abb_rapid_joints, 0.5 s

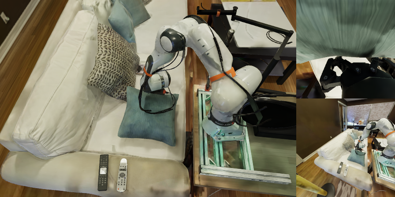R joints -42 60 3 -120 25 184 27, 366 -329 224, 6 -1 -100, 100 -5 6, 85. Camera 303 558 1486, 6 -56 -83, -99 -11 0
MoveAbsJ [-42.3,60.0,3.5,-119.8,24.8,183.6,26.9], vmax, fine, tool0;
g_MoveTo 85.4;

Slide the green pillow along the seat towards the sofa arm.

MoveAbsJ [-40.2,59.7,4.0,-121.5,25.8,184.1,28.4], vmax, fine, tool0;
